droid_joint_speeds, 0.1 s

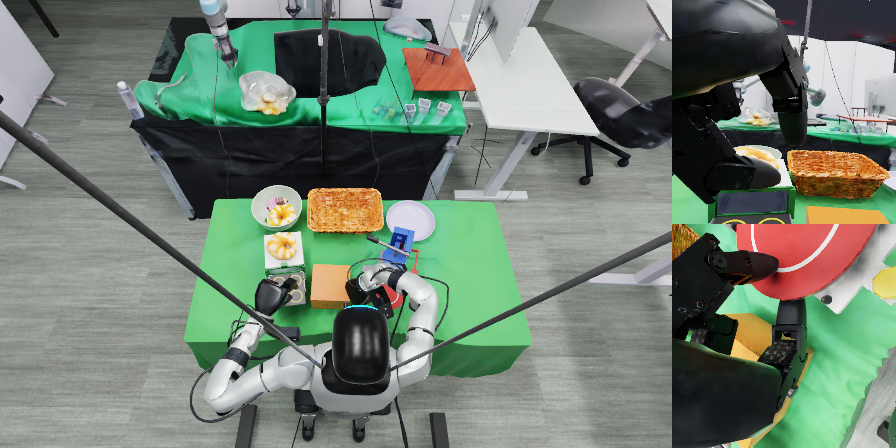R joints -78 -30 90 24 -49 -50 13, 277 -76 102, 36 -57 -74, -43 60 -67, 19, tips -2 75 124, 3 100 124, -40 49 63. L joints 37 68 12 -33 23 -9 34, 225 181 242, 50 -41 -76, -59 49 -65, 25, tips -13 -70 123, -12 -105 122, -51 -47 58. Camera -164 47 1265, 53 1 -85, 3 -100 1

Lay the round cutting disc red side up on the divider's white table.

[0.01, 0.04, 0.02, 0.07, -0.03, 0.01, -0.05, 0.72, 0.000, 0.000, 0.000, 0.000, 0.000, 0.000, 0.000, 0.000, 0.000, 0.00, 0.00, 0.00, 0.00, 0.00, 0.00, 0.00, 0.68, 0.000, 0.000, 0.000, 0.000, 0.000, 0.000, 0.000, 0.000, 0.000]
